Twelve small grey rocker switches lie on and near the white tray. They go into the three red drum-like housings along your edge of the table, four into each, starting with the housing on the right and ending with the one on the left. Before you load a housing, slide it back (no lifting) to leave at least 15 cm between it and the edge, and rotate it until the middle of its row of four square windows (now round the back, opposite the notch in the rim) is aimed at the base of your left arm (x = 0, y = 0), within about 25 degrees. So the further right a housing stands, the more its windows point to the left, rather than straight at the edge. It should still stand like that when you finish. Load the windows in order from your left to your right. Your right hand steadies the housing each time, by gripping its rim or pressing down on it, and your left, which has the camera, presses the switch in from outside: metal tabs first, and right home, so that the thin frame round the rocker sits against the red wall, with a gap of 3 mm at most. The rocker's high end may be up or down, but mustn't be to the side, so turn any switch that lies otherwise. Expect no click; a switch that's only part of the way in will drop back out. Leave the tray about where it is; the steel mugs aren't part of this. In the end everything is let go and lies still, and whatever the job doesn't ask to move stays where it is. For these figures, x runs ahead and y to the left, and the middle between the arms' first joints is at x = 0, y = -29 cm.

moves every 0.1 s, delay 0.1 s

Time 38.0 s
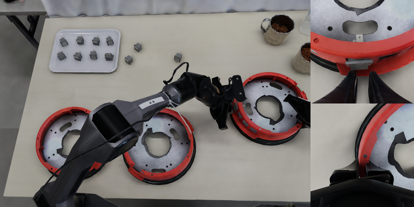C567 R597700313500600497427502568009 L548701327555583503505500400009

R498506502 L505499502
R498506502 L503501500
R498505502 L504501499
R498506502 L501500500
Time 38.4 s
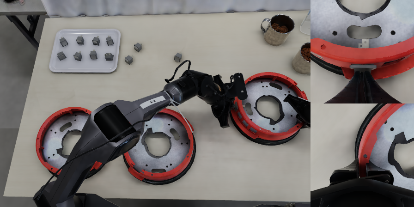C567 R597700313500600497427502568009 L548701328555584503504501400003

R498506502 L498500501500499499500
R498505502 L495500501
R498506502 L495500501
R498506502 L496498502
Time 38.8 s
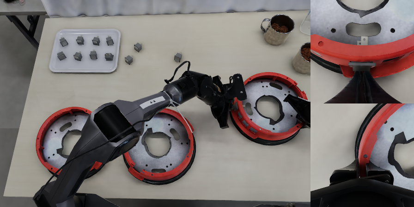C567 R597700313500600497427502568009 L547703327554584502505499400003

R498505502 L499494504
R498506502 L500492505
R498506502 L500492505
R498506502 L499492505
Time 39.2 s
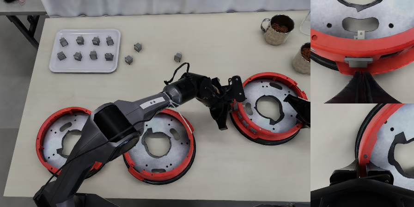C567 R597700313500600497427502568009 L547703326554584502505499400003

R498506502 L499493505
R498506502 L499496503
R498506502 L499498502
R498506502 L499500502
